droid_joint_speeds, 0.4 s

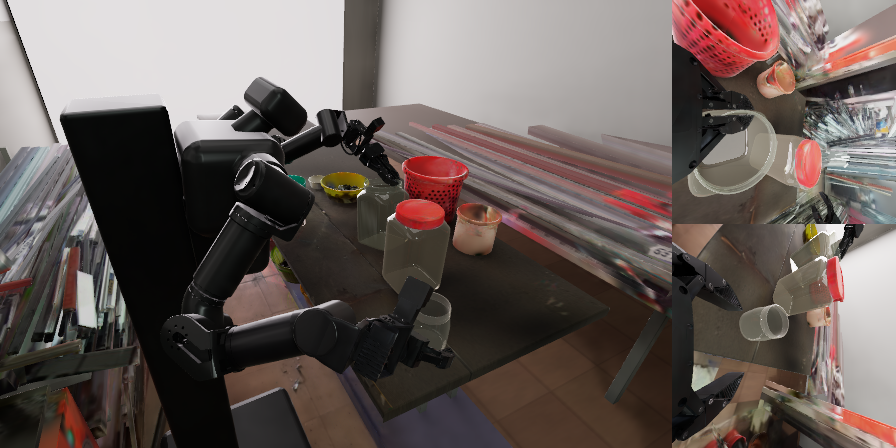R joints 35 -7 -58 -138 -5 40 74, 265 -436 139, 75 31 -58, 38 -92 -1, 103. L joints -41 44 -22 -107 18 48 -62, 552 139 237, 34 -74 -59, -93 -34 -11, 8. Camera -174 -873 762, 38 78 -50, 90 -43 1

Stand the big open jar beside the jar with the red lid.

[0.00, 0.00, 0.00, 0.00, 0.00, 0.00, 0.00, 0.00, -0.37, -0.27, -0.47, 0.16, -0.49, -0.25, -0.51, 1.00]
